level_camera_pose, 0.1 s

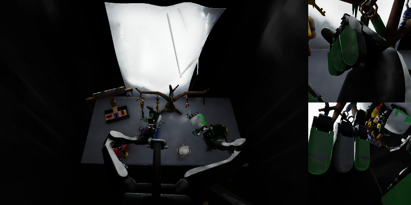R 261 1119 564, -61 77 19, 32 46 -83, 95, tips 33 134 68, 38 10 78, 23 75 5, 37 73 -8, 46 76 -27. L -73 1130 694, -69 -8 72, 72 0 69, 42, tips 20 -105 82, 22 -37 85, 17 -74 18, 35 -74 8, 51 -73 -3. Camera 1291, 0 83 56, 100 0 0
R565780391439577519532546417095t500500500i500500500m500500500r500500500l500500500 L482782424431492572572500569042t500500500i500500500m500500500r500500500l500500500

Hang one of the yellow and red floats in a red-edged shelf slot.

L482783424431493572572499569038t500499500i500501500
